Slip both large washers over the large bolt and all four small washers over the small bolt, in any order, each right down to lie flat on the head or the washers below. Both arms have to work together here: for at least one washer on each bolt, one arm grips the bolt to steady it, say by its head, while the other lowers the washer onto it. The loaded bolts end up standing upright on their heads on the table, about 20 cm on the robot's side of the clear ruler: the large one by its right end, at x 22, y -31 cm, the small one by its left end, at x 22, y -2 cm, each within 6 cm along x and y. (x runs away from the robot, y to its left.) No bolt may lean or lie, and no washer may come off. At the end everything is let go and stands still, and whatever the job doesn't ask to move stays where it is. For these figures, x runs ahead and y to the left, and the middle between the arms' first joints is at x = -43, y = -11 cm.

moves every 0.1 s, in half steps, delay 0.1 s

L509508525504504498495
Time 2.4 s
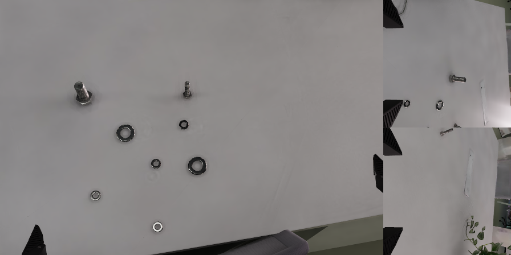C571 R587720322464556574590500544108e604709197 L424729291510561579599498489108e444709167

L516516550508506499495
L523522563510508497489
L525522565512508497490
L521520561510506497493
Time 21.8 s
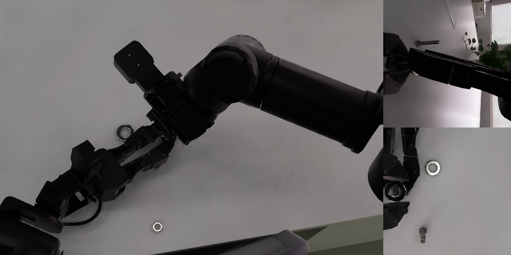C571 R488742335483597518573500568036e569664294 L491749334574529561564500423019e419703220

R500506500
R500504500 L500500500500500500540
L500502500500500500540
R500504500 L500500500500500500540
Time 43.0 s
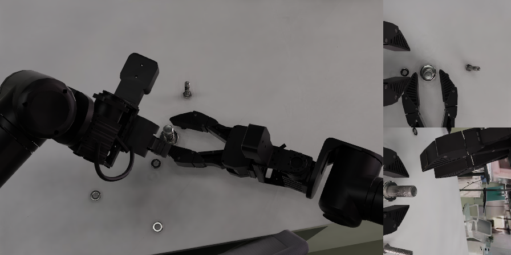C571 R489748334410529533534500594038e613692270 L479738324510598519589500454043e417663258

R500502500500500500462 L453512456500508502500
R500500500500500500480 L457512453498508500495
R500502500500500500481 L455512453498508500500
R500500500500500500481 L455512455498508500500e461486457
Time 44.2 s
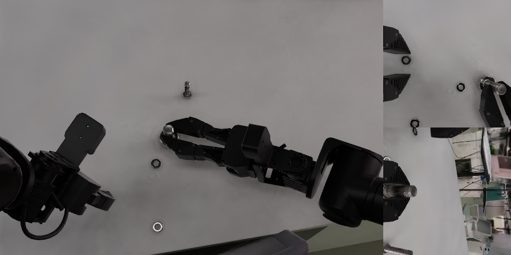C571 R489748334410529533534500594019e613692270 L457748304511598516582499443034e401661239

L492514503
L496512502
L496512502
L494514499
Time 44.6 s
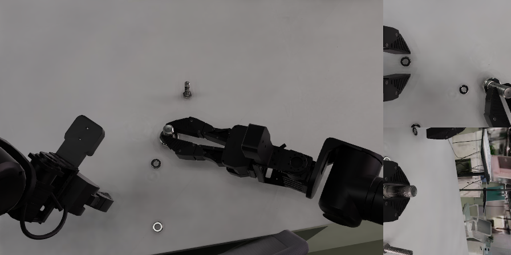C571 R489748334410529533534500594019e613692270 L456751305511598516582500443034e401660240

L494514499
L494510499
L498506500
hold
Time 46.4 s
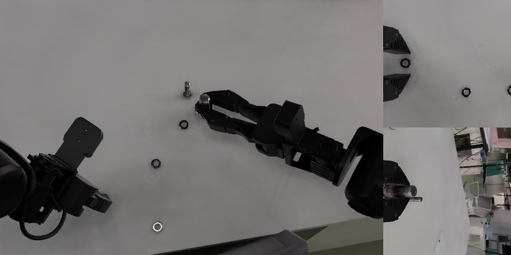C571 R509745351419530550552500585019e620688268 L455753305511598515582500443034e401661239

R551496544500514502490
R555496549500516502490
R551496546502514500490
R551496546502514500490
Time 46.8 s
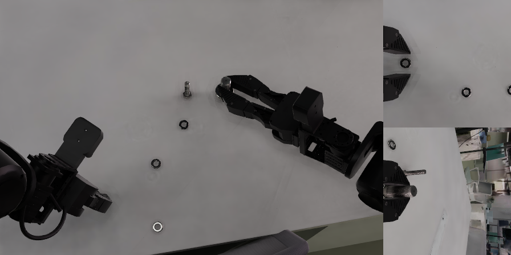C571 R519745360424530558560500580019e622688266 L455753305511598515582500443034e401661239

R555496549500516500490
R551496546502516500490
R549496546502514500490e501506492
R551496546500516500490
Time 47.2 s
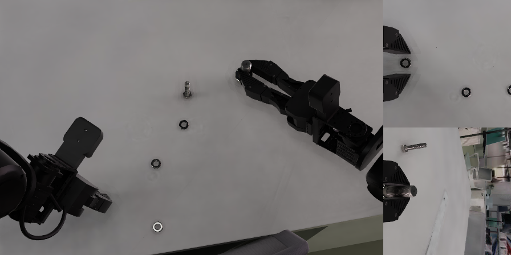C571 R529745369430530565568500573019e622688266 L455753305511598515582500443034e401661239

R549496544500516500490
R540498537502512502490
R535500532502508502490
R525500525500506500490
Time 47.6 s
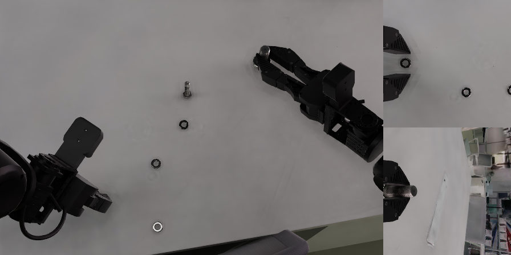C571 R538746376436530571574500567019e622689265 L455753305511598515582500443034e401661239

R522498521500506500490
R518494520
R514494518502504502490
R507496513
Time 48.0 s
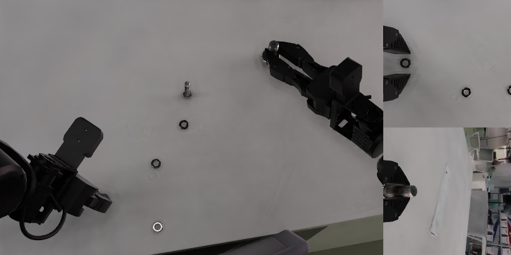C571 R542747379438530573576500565019e622689266 L455753305511598515582500443034e401661239

R505500511
R505504509
R505504509
R503504508
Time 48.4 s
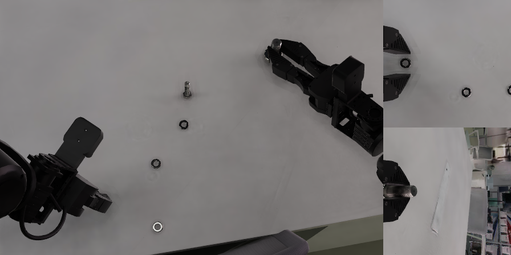C571 R543748380438529573576500565019e620690266 L455753305511598515582500443034e401661239

R503504506
R502502502
hold
hold
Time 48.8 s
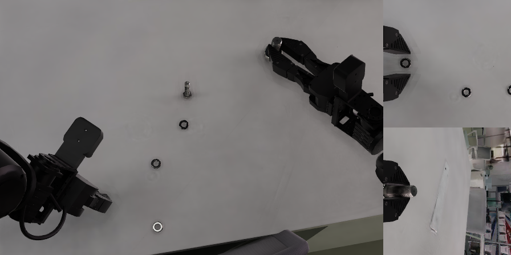C571 R543748381438529573576500564019e620690266 L455753305511598515582500443034e401661239

R502502500500500498540
R502502498500500498540
R502500498500500500540
R500500498500500500526
R512494483500500500513
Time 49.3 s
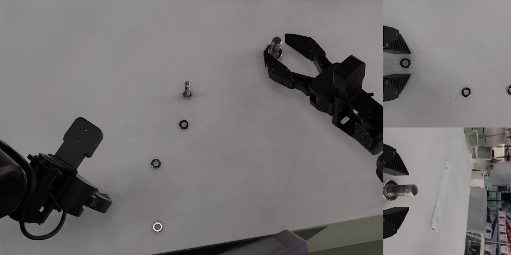C571 R543748381438529573577500564061e621689265 L455753305511598515582500443034e401661239

R526486469500500500506
R518486452500498500500
R501484442500494500500
R466494446500490500500
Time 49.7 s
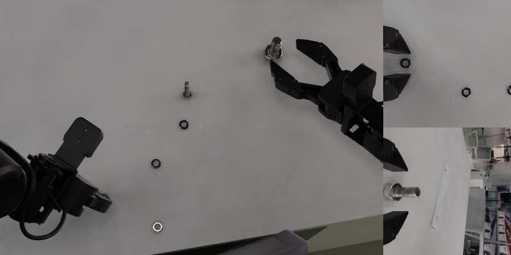C571 R546745373437529572575500566067e626687263 L455753305511598515582500443034e401661239

R445504457500488500500
R434508464498488500500
R435506466498488500495
R433502468500488502495e480522496
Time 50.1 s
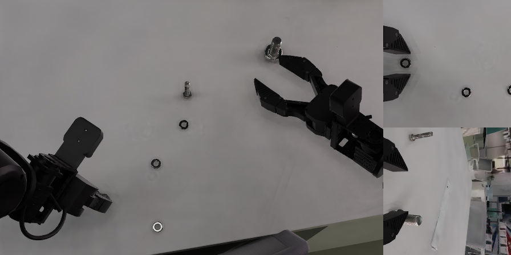C571 R535746365432530567570500571066e626688261 L455753305511598515582500443034e401661239

R435504468502490502500e479524493
R435504468500490502500
R437504471500490500500
R439500471500490500500
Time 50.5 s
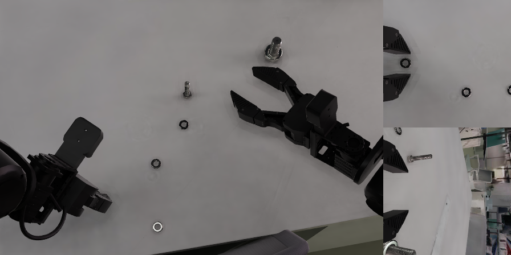C571 R522747359427529562564499576063e623691262 L455753305511598515582500443034e401661239

R460500481500494500500
R469500486500494500495
R469502486500494500495
R468502484500494502500e487514494
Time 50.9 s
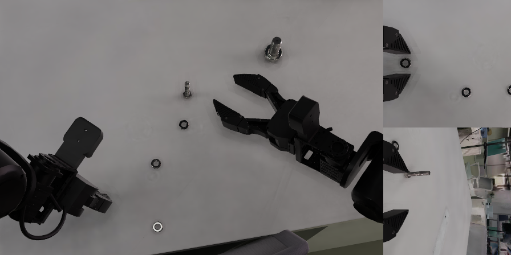C571 R514748355424529558560500580059e620693262 L455753305511598515582500443034e401661239

R475502487e489514495
R483502492500498500500
R485500494
R485498494
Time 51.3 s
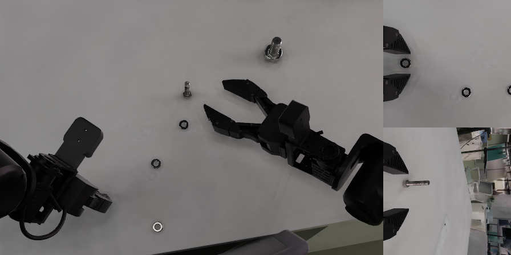C571 R511748353423530557559500581058e619694262 L455753305511598515582500443034e401661239

R485498494500496502500
R485498494
R486500496
R491500495
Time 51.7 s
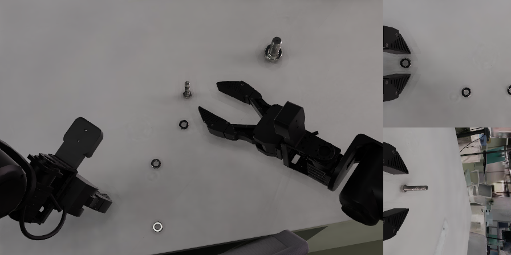C571 R508748352422529555558500582058e618695262 L455753305511598515582500443034e401661239

R494500497
hold
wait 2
R487506507
R476512513
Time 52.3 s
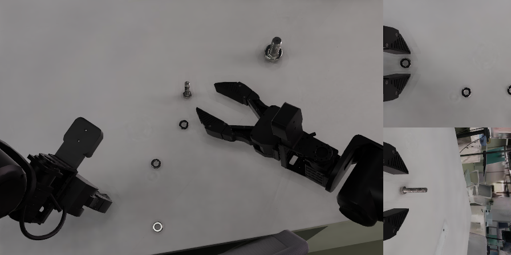C571 R507749352422529555558500582058e616695263 L455753305511598515582500443034e401661239

R470510515500498500492
R474508515500498500492
R480506514502500500494
R487504509
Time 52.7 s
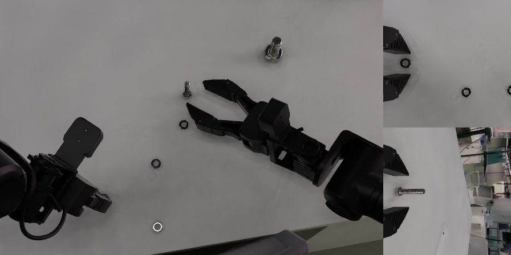C571 R502751355422529555557500582051e611697265 L455753305511598515582500443034e401661239

R487502507500500500483
R489500509500500500483
R489500509500500500487
R489502509500500500495
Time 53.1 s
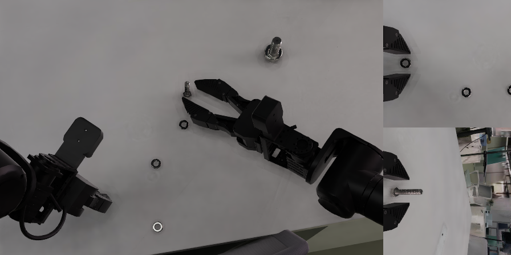C571 R500751357422529555558500582035e608698266 L455753305511598515582500443034e401661239

R489500509
R491500507
R496500504500500500466
R498500502500500500466
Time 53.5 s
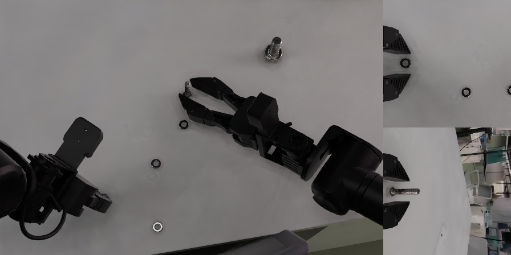C571 R498751358422529555557500582025e606698266 L455753305511598515582500443034e401661239

R500500500500500500476
R500500500500500500492
R500500500500500500491
R500500500500500500491
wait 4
R505488494
R509476489
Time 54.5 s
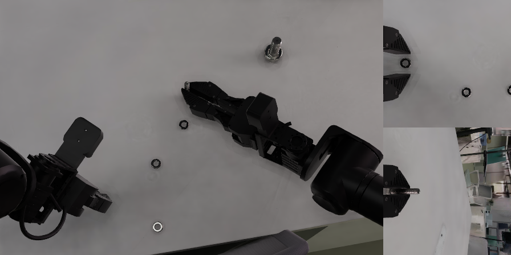C571 R498751357422529555557500582009e608698266 L455753305511598515582500443034e401661239

R526480467
R538490448
R536502454
R534502454
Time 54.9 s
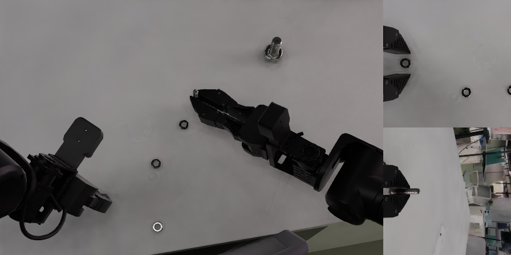C571 R504748350422529555557500582009e616696262 L455753305511598515582500443034e401661239

R536500450
R536504450
R529508457
R524506465e526498471
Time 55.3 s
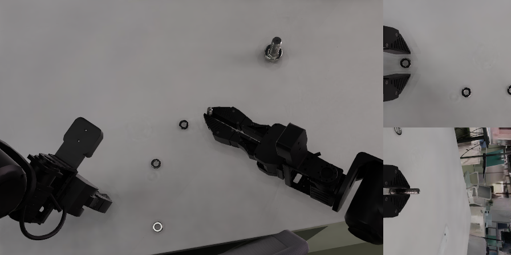C571 R510748341422529555557500582009e623694258 L455753305511598515582500443034e401661239

R522508470e519500474
R519504478
R516502484
R511500489
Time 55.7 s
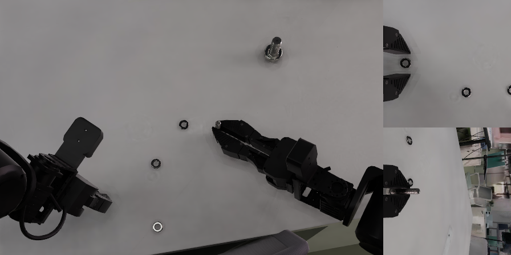C571 R514749336422529555557500582009e626693254 L455753305511598515582500443034e401661239

R509504493
R507506493
R507510493
R509514495
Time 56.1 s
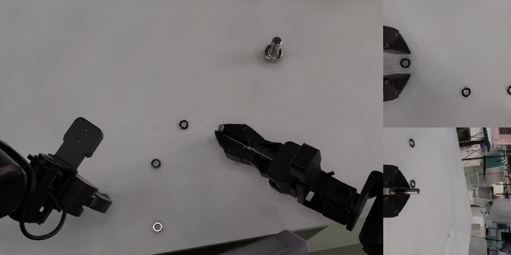C571 R515750334422529555557500582009e627693253 L455753305511598515582500443034e401661239

R507512495
R502506496
hold
hold
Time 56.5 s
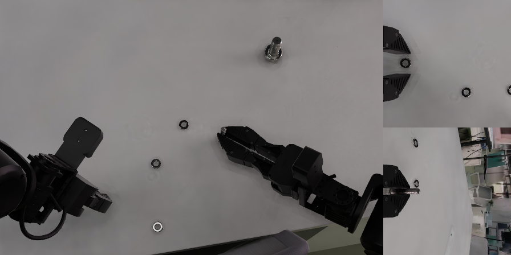C571 R516751334422529555558500582009e627693253 L455753305511598516582500443034e401661240

hold
L502504502
L504508504
L504510504
L504510502
L504512504
L502510502
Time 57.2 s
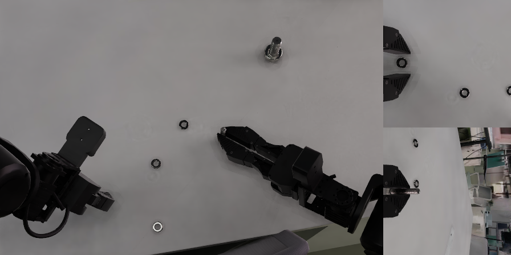C571 R516751334422529555558500582009e627693253 L456755306511598516582500443034e402662241

L502508502
L502506502
L500506500
L498506500
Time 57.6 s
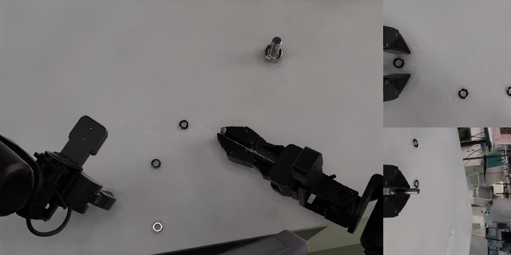C571 R516751334422529555558500582009e627693253 L457756307511598516582500443034e402663241

L500504500
L500504500
L500504498
L498506498e498490502
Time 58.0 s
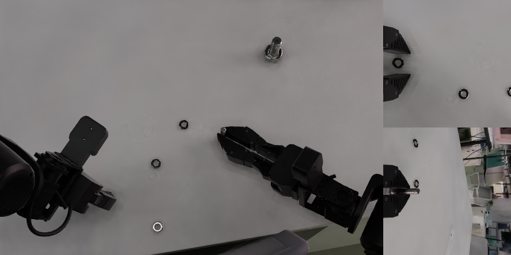C571 R516751334422529555558500582009e627693253 L457756307511598516582500443034e402662241

L498504500e498490502
L500500500
hold
hold
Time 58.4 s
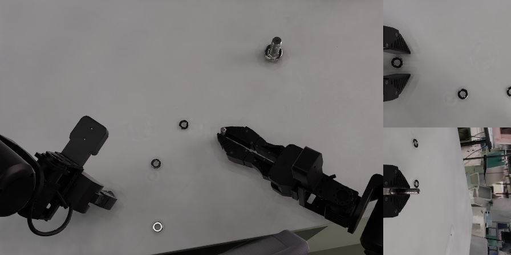C571 R516751334422529555558500582009e627693253 L457756307511598516582500443034e402662242

hold
hold
L498500500500500500478
L498500500500500500478
L498502500500500500483
